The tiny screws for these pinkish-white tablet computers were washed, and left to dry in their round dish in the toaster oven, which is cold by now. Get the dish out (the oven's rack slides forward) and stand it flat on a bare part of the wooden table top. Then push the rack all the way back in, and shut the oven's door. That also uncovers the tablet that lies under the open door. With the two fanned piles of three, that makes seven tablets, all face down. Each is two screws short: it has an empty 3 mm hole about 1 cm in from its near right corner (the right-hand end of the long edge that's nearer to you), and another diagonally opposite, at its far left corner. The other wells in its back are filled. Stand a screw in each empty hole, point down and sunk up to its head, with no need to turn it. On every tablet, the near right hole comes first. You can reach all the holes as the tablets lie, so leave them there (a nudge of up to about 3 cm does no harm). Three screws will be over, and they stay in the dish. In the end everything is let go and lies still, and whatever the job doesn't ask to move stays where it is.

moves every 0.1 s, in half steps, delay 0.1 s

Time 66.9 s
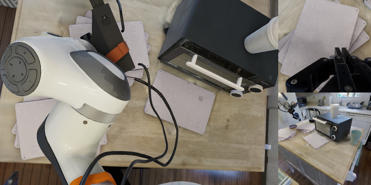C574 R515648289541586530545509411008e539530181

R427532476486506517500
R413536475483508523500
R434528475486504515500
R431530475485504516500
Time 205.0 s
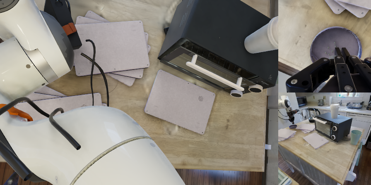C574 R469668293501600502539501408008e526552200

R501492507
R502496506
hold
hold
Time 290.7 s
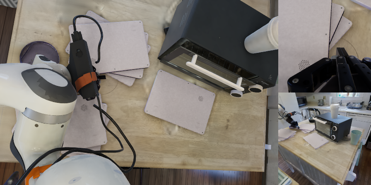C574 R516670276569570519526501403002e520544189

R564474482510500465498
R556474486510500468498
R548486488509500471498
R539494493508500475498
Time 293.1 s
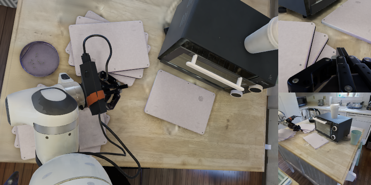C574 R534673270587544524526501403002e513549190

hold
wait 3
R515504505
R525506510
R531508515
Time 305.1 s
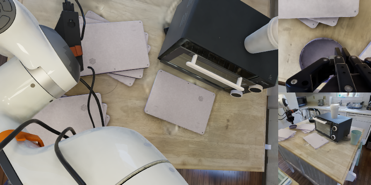C574 R475666285509600503514502401008e529545195

R463510516496500511500
R468508515497498508500
R469508513497498508500
R471508512497498508500
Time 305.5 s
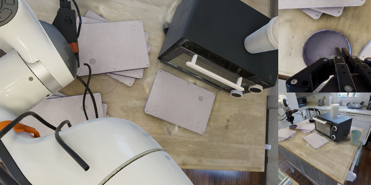C574 R471666287504600502513501401008e529547197

R471508509497498508500
R477508510498498507500
R482506507
R487506506
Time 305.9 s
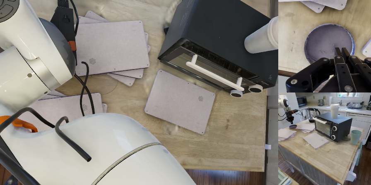C574 R468667288501600501512501401008e529549198

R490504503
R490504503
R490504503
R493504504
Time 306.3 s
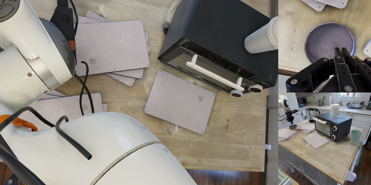C574 R467667288500600501512501401008e529549199

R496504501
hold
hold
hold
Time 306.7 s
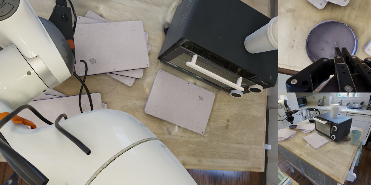C574 R466668289499600501513501401008e529550199

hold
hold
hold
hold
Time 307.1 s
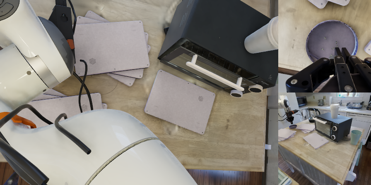C574 R466668289499600501513501401008e529550200

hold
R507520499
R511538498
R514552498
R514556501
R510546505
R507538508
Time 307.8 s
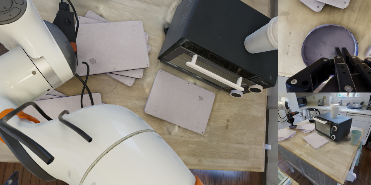C574 R468674288499600498513498401008e529553201

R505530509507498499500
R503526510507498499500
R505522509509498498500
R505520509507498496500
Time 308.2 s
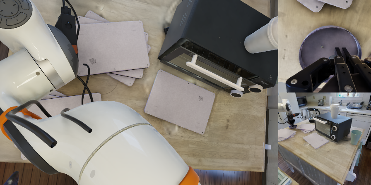C574 R468678287499600498512498401008e529555203

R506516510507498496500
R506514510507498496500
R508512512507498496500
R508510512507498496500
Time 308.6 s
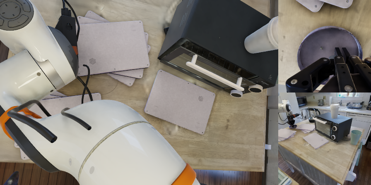C574 R468679287498600497512498401008e529555203

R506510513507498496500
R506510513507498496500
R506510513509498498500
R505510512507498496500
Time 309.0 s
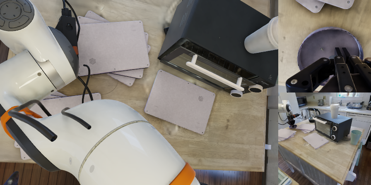C574 R468680287499600498513498401008e529556203

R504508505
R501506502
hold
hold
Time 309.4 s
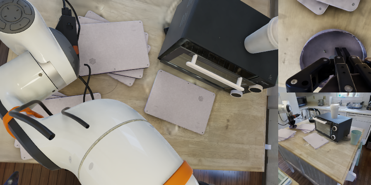C574 R469681289499600500514500401008e528556204

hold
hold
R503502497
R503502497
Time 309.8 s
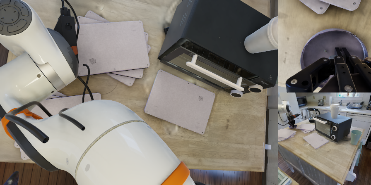C574 R468681289500600501514501401008e528556203

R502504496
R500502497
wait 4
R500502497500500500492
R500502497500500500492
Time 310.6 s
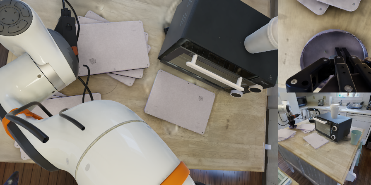C574 R469681289500600501513501401008e528556203

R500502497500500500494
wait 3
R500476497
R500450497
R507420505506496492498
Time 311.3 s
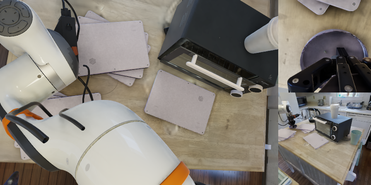C574 R468681289500600501513501401002e528556203

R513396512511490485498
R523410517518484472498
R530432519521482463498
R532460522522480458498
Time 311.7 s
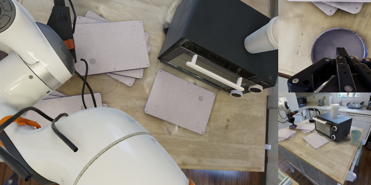C574 R469671293506599510519508402002e527552200

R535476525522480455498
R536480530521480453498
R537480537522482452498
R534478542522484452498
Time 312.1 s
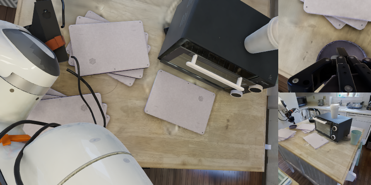C574 R473668296525594524534515407002e521551197

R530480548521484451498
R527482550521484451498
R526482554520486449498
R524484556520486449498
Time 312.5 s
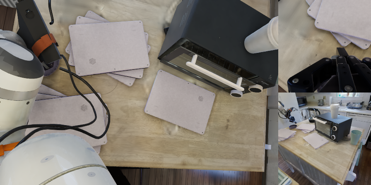C574 R477667300541584536546516412002e515553195

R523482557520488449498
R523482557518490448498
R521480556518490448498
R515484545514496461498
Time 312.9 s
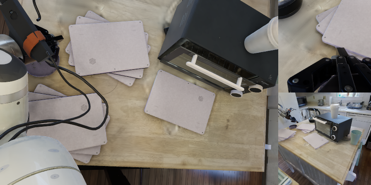C574 R482666306557566549558510419002e508559194

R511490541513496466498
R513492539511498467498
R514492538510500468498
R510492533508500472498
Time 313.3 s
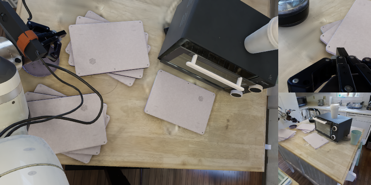C574 R484666310564552556563505423002e503565194

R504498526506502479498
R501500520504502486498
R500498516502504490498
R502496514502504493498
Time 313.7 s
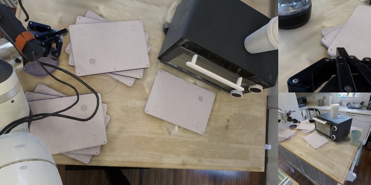C574 R484668312567546558565502424002e501571195

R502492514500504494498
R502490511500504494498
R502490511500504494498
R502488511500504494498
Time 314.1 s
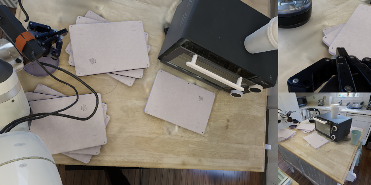C574 R484669312567545558565502424002e500572195

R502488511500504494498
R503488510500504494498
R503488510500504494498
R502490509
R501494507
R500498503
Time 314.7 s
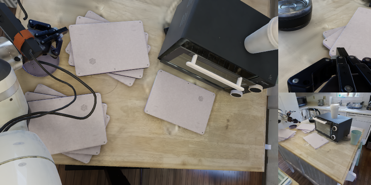C574 R485668313569544558564501423002e500573195

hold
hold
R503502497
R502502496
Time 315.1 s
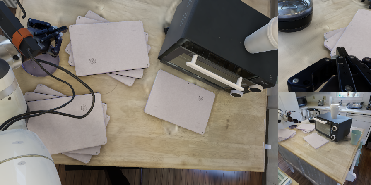C574 R484668314570543558564500423002e500574195

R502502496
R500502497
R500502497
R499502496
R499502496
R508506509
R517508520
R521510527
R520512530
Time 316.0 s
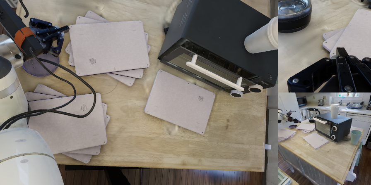C574 R486668315570543557563500422002e500575196

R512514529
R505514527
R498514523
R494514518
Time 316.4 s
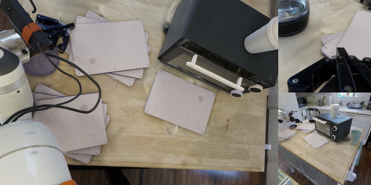C574 R490668317571543555562499421002e502576198

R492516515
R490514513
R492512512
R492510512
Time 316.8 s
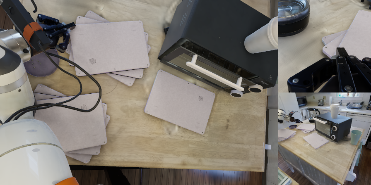C574 R490669318571543555562499421002e502577198

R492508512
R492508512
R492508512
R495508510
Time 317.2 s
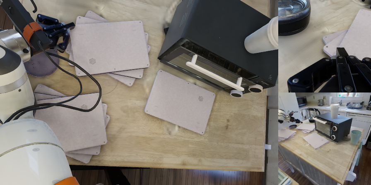C574 R490670318571544556562500422002e502577198

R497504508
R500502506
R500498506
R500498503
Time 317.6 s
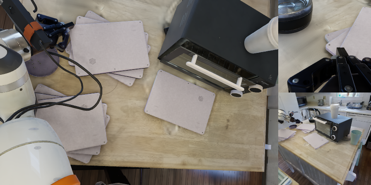C574 R489671319570544556563500422002e502578199

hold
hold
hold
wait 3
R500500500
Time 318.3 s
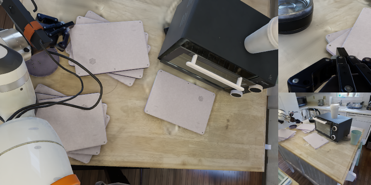C574 R489671320570544557563500423002e502578199

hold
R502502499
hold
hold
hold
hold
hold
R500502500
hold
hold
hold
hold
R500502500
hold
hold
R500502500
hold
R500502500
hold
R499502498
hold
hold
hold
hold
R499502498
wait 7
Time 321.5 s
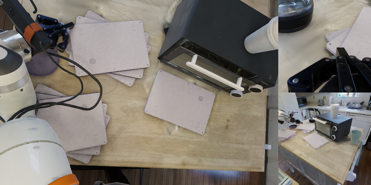C574 R489672319569543557564500423002e501579199

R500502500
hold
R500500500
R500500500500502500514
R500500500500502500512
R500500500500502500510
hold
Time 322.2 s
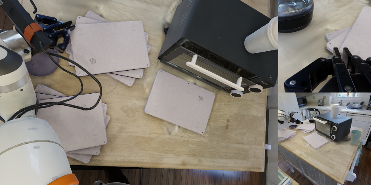C574 R489672320569543557564500423014e501579199

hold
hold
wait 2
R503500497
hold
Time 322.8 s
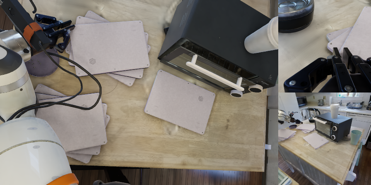C574 R489672320570543557563501423014e501580199

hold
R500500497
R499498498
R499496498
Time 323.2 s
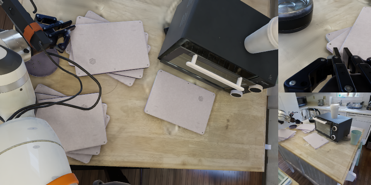C574 R489672320570543557563501422014e501580199

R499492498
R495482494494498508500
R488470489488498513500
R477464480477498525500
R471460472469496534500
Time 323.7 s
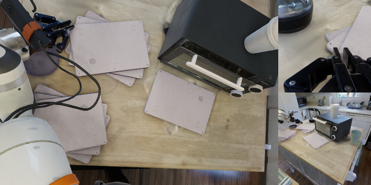C574 R488671319570545556562501422014e502579199

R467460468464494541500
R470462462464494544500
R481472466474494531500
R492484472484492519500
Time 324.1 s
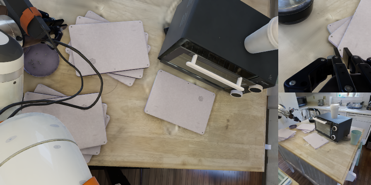C574 R483666317561564547561501420014e507571200

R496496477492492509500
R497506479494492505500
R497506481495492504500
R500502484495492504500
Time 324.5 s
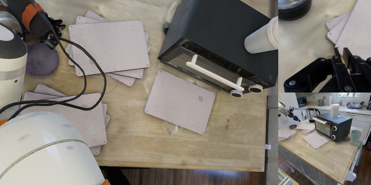C574 R482664315556570544561501421014e510566200

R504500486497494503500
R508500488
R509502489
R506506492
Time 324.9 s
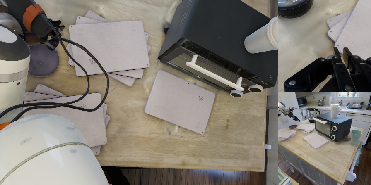C574 R481664315554572545563502422014e511564199

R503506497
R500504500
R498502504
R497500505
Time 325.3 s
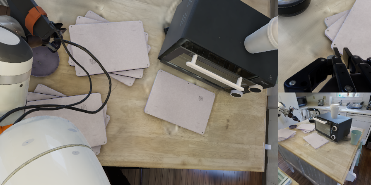C574 R482664313554572544563500422014e511562199

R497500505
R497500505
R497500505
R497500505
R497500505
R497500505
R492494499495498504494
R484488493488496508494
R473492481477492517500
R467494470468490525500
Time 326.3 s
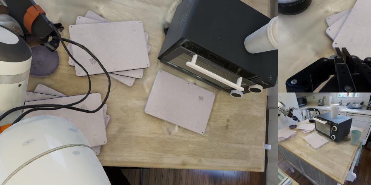C574 R480664313552574543564500423008e512562199

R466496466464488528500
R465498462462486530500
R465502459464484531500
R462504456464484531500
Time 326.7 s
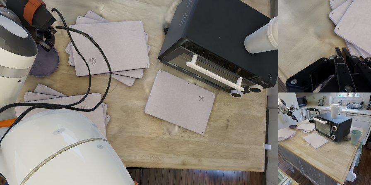C574 R474664309539586532569496428008e517560201

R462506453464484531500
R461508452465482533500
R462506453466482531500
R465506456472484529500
